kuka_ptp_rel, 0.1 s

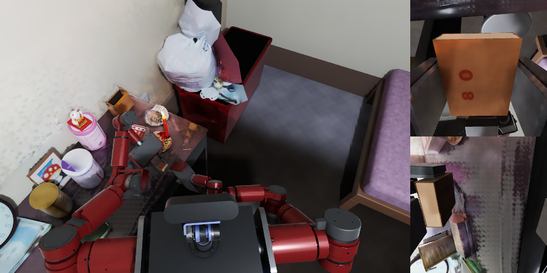R joints 146 -110 8 80 18 -63 -44, 375 119 108, 48 63 -61, -38 -48 -80, 78. L joints -146 -115 78 -55 -20 126 -80, 421 181 114, -42 -53 -74, 78 -62 0, 42. Camera -131 -9 1182, 55 -2 -84, -7 -100 -2

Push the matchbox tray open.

R: PTP_REL {A1 0.08, A2 -0.35, A3 -0.11, A4 -0.64, A5 0.01, A6 0.24, A7 0.02}
R: GRIP(77.6)
L: GRIP(40.7)
